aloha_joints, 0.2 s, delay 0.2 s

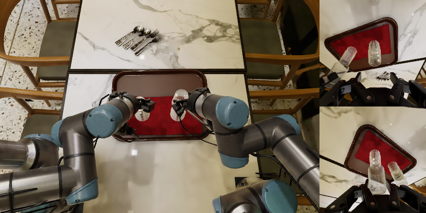R joints 108 -111 140 -152 -80 -14, 343 -89 206, 47 32 -82, -58 82 -1, 55. L joints 13 -111 135 -134 -60 -56, 343 75 214, 55 -17 -82, 27 96 -1, 87. Camera 25 -6 978, 35 0 -94, 0 -100 0
[0.227, -1.931, 2.360, -2.339, -1.049, -0.980, 0.99, 1.877, -1.943, 2.449, -2.660, -1.404, -0.253, 0.63]

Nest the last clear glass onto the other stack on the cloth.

[0.227, -1.931, 2.360, -2.339, -1.049, -0.980, 1.00, 1.879, -1.872, 2.499, -2.778, -1.405, -0.251, 0.17]
